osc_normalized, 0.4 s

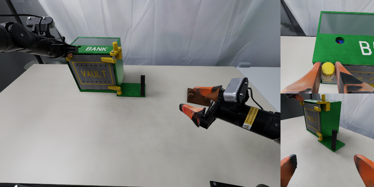R 258 -176 193, 68 70 -23, 72 -70 -2, 99. L 474 290 242, 82 -2 -57, -2 -100 1, 20. Camera -14 -12 481, 72 0 -70, 0 -100 0

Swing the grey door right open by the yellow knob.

[0.000, 0.000, 0.000, 0.000, 0.000, 0.000, -1.00, -0.131, -0.018, -0.006, 0.012, 0.001, -0.008, 0.72]
